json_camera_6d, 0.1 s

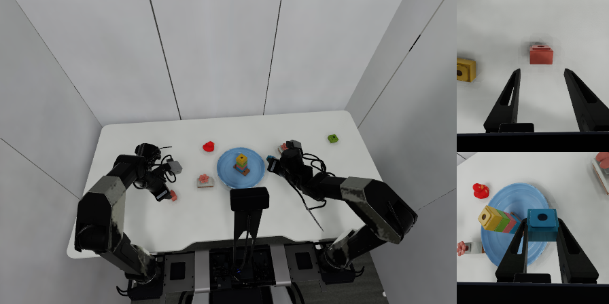R 166 33 907, -32 -30 90, 89 23 39, 31. L -226 142 882, 21 42 88, 57 68 -46, 54. Camera 878, -1 -56 -83
{"right": {"position": [0.166, 0.033, 0.907], "rotation": [0.322, -0.926, -0.199, 0.891, 0.225, 0.394], "gripper": 0.031}, "left": {"position": [-0.226, 0.142, 0.882], "rotation": [0.791, -0.604, 0.099, 0.574, 0.675, -0.463], "gripper": 0.054}}

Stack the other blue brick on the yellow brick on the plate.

{"right": {"position": [0.161, 0.030, 0.903], "rotation": [0.232, -0.926, -0.297, 0.893, 0.082, 0.443], "gripper": 0.018}, "left": {"position": [-0.220, 0.140, 0.885], "rotation": [0.819, -0.544, 0.184, 0.560, 0.684, -0.468], "gripper": 0.055}}
